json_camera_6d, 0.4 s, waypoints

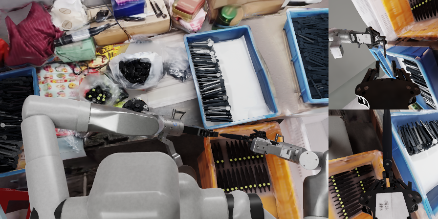R 320 113 1079, -61 -19 77, 21 -98 -7, 6. L 171 85 1009, 88 16 45, -43 -15 89, 27. Camera 1141, 1 -32 -95
{"right": {"position": [0.320, 0.113, 1.079], "rotation": [-0.764, -0.117, -0.634, 0.209, -0.975, -0.072], "gripper": 0.006}, "left": {"position": [0.171, 0.085, 1.009], "rotation": [-0.213, 0.975, 0.063, -0.428, -0.151, 0.891], "gripper": 0.027}}

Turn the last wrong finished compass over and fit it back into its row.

{"right": {"position": [0.320, 0.113, 1.079], "rotation": [-0.764, -0.115, -0.635, 0.207, -0.976, -0.072], "gripper": 0.000}, "left": {"position": [0.198, 0.091, 1.022], "rotation": [-0.213, 0.975, 0.064, -0.429, -0.152, 0.891], "gripper": 0.028}}
